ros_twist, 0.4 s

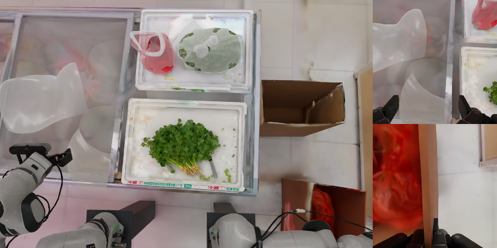R -149 -997 -217, 0 0 -100, -15 -99 0, 9. L 350 361 394, 48 1 -87, 1 -100 0, 89. Camera 288 -206 1403, 16 8 -98, 1 -100 -8

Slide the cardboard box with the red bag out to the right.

right_twist: {linear: {x: 0.002, y: -0.001, z: 0.035}, angular: {x: 0.01, y: 0.00, z: 0.00}}
right_gripper: {position: 0.050}
left_twist: {linear: {x: 0.000, y: 0.000, z: 0.000}, angular: {x: 0.00, y: 0.00, z: 0.00}}
left_gripper: {position: 0.089}
